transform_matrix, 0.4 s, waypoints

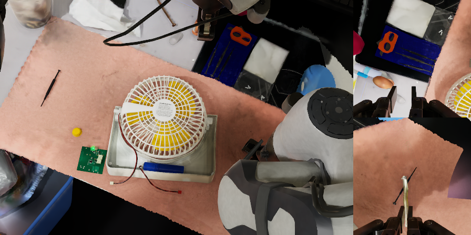R 400 -79 24, 0 0 -100, -34 -94 0, 8. L 623 119 79, -3 0 -100, -97 -23 3, 26. Camera 153 48 867, 34 8 -94, 32 -95 4
right matrix: 0.941 -0.338 0.005 0.400 -0.338 -0.941 -0.002 -0.079 0.005 0.000 -1.000 0.024; gripper: 0.008
left matrix: 0.227 -0.973 -0.029 0.623 -0.974 -0.227 -0.002 0.119 -0.004 0.029 -1.000 0.079; gripper: 0.026

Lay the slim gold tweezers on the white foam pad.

right matrix: 0.916 -0.402 -0.010 0.432 -0.402 -0.916 0.008 -0.067 -0.012 -0.003 -1.000 0.084; gripper: 0.000
left matrix: 0.465 -0.885 -0.004 0.585 -0.885 -0.465 -0.002 0.173 0.000 0.004 -1.000 0.083
